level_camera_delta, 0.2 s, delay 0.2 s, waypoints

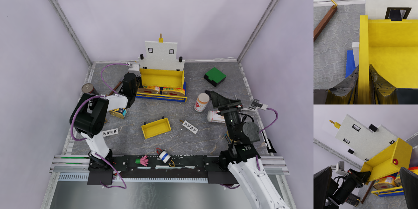R 247 569 359, -13 -24 96, 50 82 27, 84. L -134 725 599, 13 24 96, 99 -2 -13, 8. Camera 857, -3 87 49, 100 3 0

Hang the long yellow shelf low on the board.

R500500500500499500501 L499508498504499501492
